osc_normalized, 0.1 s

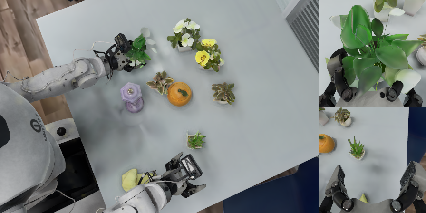R 464 -244 193, 81 13 -57, 14 -99 -2, 120. L 473 262 51, 92 10 -37, 12 -99 1, 87. Camera 348 -233 1191, 10 22 -97, 91 -41 0

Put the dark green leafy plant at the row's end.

[0.000, 0.000, 0.000, 0.000, 0.000, 0.000, -1.00, -0.051, 0.047, 0.014, 0.003, 0.000, 0.002, 0.22]
